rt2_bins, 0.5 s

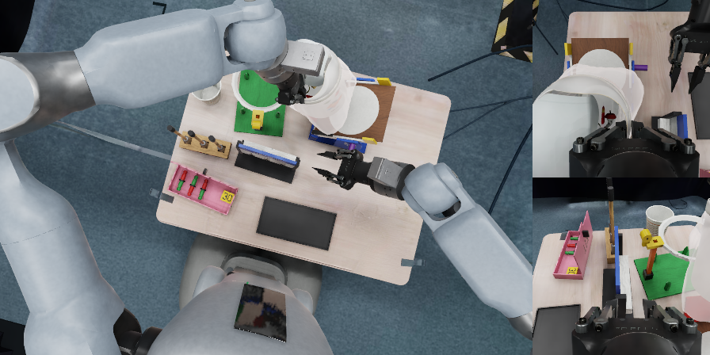R 384 -67 221, 7 67 -74, 100 -9 1, 34. L 499 11 316, -1 -35 -94, -100 1 1, 8. Camera 273 36 1138, 4 1 -100, 26 -97 0

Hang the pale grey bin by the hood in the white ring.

0 128 128 128 128 128 128 171 127 176 145 163 128 111 255
